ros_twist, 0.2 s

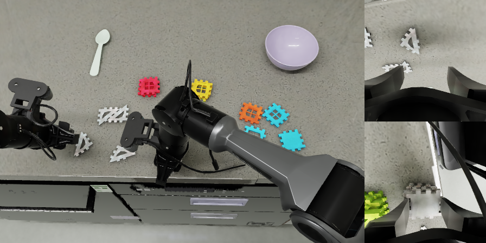R 250 43 52, -5 13 -99, -97 23 8, 47. L 288 299 90, 43 -13 -89, 20 98 -5, 62. Camera 4 -5 715, 45 4 -89, 2 -100 -3

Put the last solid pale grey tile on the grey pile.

right_twist: {linear: {x: 0.003, y: -0.001, z: -0.001}, angular: {x: 0.01, y: -0.01, z: 0.00}}
right_gripper: {position: 0.002}
left_twist: {linear: {x: 0.000, y: 0.000, z: 0.000}, angular: {x: 0.00, y: 0.00, z: 0.00}}
left_gripper: {position: 0.062}
